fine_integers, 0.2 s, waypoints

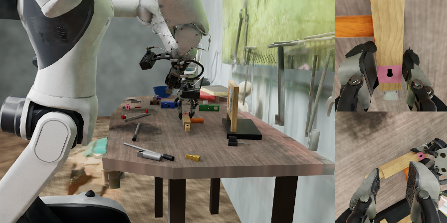R 331 -70 169, -20 56 -80, 35 80 48, 34. L 412 64 27, -4 -25 -97, -99 12 1, 28. Camera 214 -1083 336, 10 97 -24, 99 -11 0
33145,-6997,16885,-4151,-27008,-7987,3361,41225,6368,2740,19458,-21959,2466,2825

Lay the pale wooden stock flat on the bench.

33219,-6908,16937,-4312,-26953,-7983,3428,41205,6188,1937,19455,-21951,2498,0
